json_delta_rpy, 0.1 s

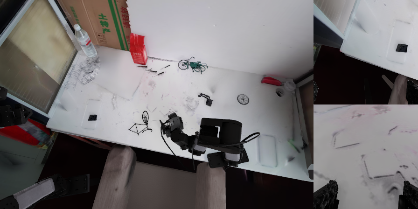R 252 -135 12, 88 31 -36, 33 -94 -1, 72. L 270 438 305, 45 -3 -89, -2 -100 2, 94. Camera -2 -37 854, 38 -6 -92, -16 -99 0

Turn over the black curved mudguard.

{"right": {"position": {"x": 0.0, "y": 0.4, "z": 1.5}, "rotation": {"roll": 0.0, "pitch": -0.3, "yaw": -0.1}, "grip": 0.71}}
